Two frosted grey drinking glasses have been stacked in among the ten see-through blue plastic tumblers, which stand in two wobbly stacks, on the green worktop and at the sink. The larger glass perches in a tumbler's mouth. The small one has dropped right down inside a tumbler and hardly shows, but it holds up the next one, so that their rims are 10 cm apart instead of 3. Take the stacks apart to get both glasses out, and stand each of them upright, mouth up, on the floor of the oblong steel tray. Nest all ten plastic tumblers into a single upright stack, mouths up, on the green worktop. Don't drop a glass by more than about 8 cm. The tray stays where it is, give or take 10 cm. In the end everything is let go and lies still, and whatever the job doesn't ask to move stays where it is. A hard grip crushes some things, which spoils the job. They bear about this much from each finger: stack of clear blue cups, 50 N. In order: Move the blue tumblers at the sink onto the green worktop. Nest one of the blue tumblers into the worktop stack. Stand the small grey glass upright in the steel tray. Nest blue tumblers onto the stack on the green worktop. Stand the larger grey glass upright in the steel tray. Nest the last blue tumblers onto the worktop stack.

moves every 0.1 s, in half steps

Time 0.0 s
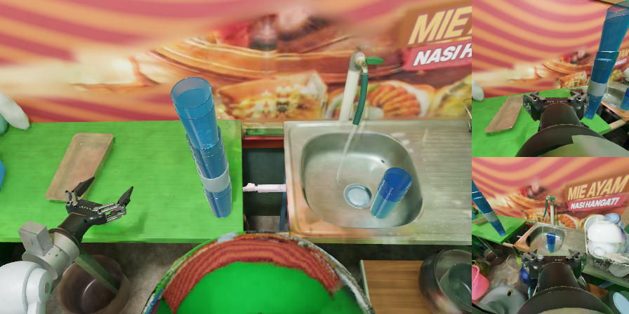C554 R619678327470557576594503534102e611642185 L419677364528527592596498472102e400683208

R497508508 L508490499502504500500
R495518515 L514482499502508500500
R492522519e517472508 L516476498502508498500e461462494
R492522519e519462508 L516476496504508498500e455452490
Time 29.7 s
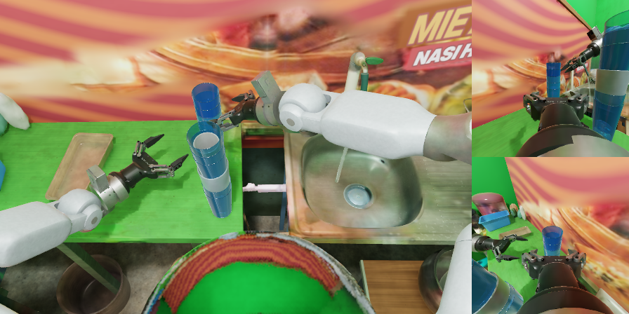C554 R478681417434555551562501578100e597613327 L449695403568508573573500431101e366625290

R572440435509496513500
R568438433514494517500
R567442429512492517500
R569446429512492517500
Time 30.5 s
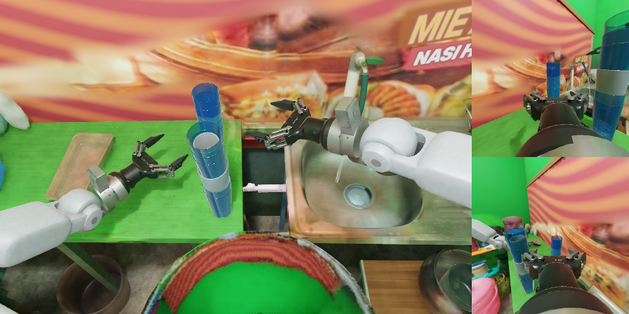C554 R501659391420529553555500583100e630614297 L449695403568508573573500431101e366625290

R503488470505498506500
R503490472505498506500
R505490473503498506500
R505492471503498506500
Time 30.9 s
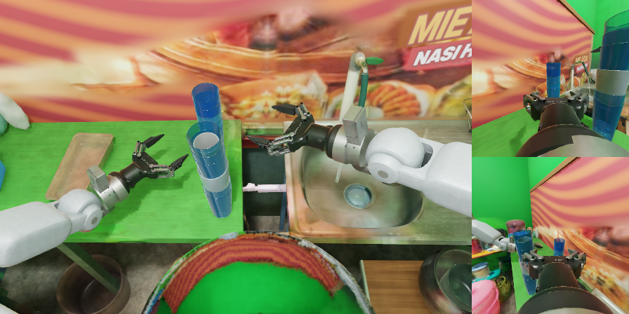C554 R502656386418524553554499584100e632616293 L449695403568508573573500431101e366625290

R505490471505498506500
R502494476
R498494476503498506500
R495494474503498506500
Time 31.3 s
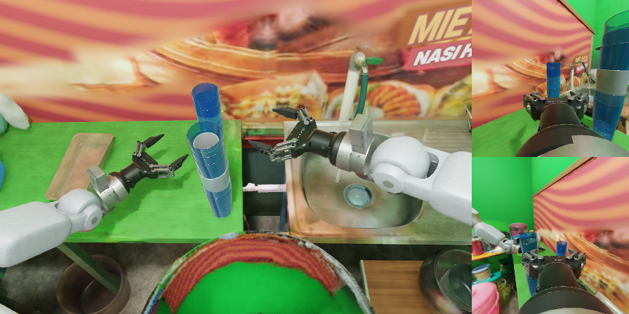C554 R502653381417520552553499585100e634617289 L449695403568508573573500431101e366625290

R495496470503498506500
R491494471505498506500
R493496471503498506500
R493496471503498506500
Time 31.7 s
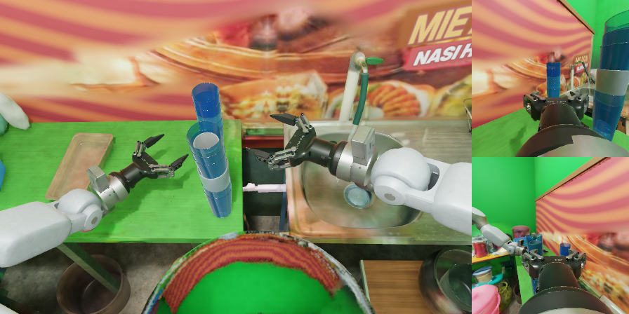C554 R500652376415515551552498586100e636618287 L449695403568508573573500431101e366625290

R493494473503498506500
R494496477502498504500
R492496477502500504500
R490498477503500506500
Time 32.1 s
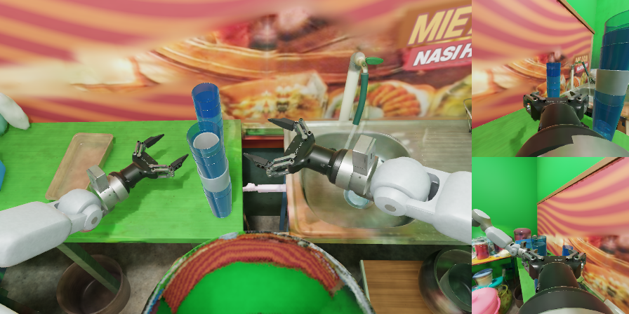C554 R498650371415511551551497586100e636619285 L449695403568508573573500431101e366625290

R485500473
R490500477502498504500
R490498479
R492502483500500504500
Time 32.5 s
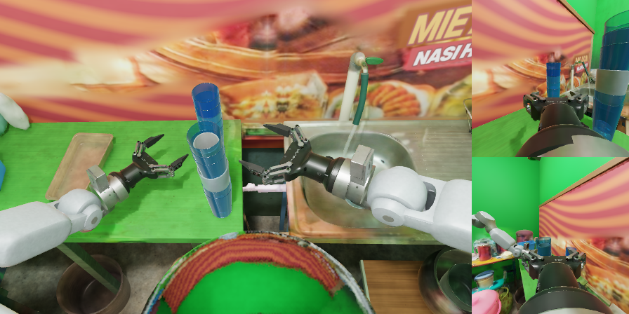C554 R496649367414507550550497586100e637620285 L449695403568508573573500431101e366625290

R490500483
R492500485500498502500
R493498487502498502500
R495500488
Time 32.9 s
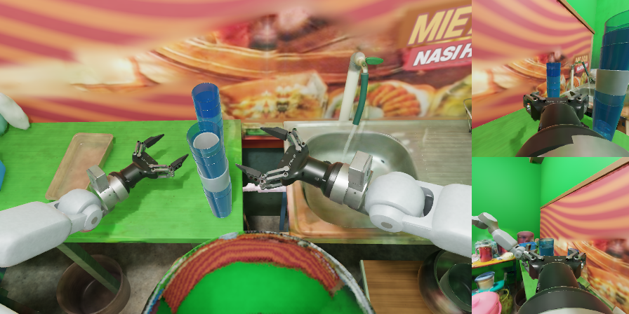C554 R495649364413505550550497587100e637620285 L449695403568508573573500431101e366625290

R497502492
R497502492500500502500
R497502492
R495502490500500502500
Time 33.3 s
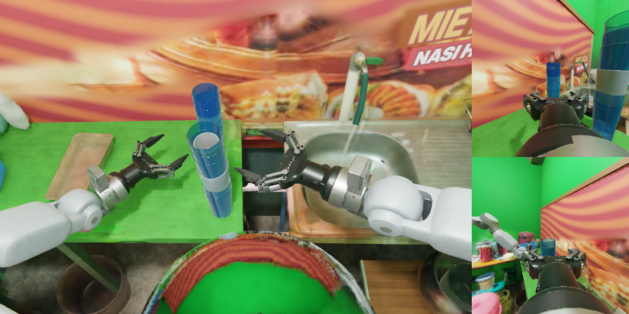C554 R494648363413504550550496587100e637621285 L449695403568508573573500431101e366625290

R495500490
R495502490500498502500
R493500491
R493502491500500502500
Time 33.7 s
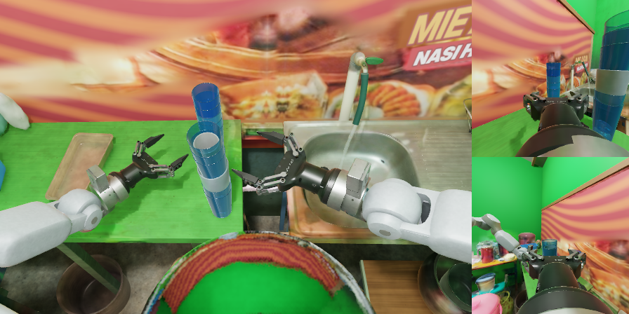C554 R493648361413503549549496587100e637621285 L449695403568508573573500431101e366625290

R495500490
R495502488500498502500
R495502490
R495502492
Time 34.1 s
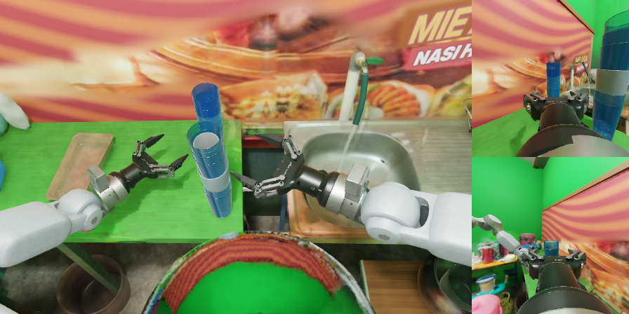C554 R492648360413502549549496587100e636621286 L449695403568508573573500431101e366625290

R495502494
hold
hold
hold
R490502505500500502495
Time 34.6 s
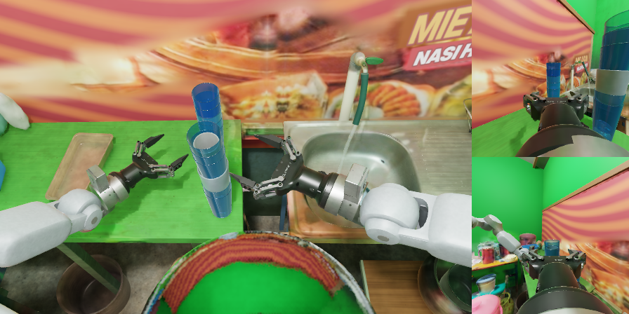C554 R491648359413502549549496587100e636621287 L449695403568508573573500431101e366625290

R479500512500500502495
R479502514
R479498516
R478500518
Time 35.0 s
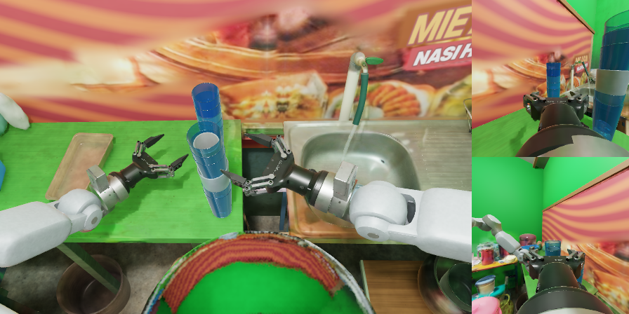C554 R487648361413501548548497587096e633621292 L449695403568508573573500431101e366625290

R476498518
R476498518
R476498518
R483500516
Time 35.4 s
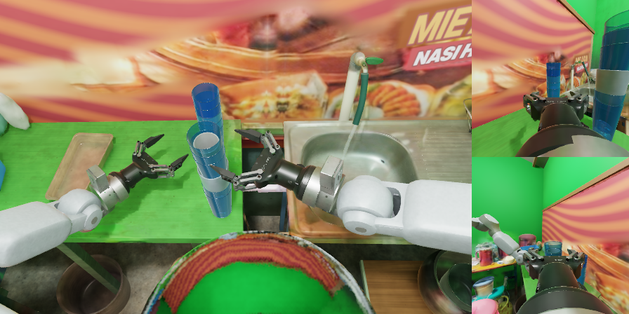C554 R482648364412501548548497588096e629621299 L449695403568508573573500431101e366625290

R483500516
R480498518
R474498519
R474500519e475488533
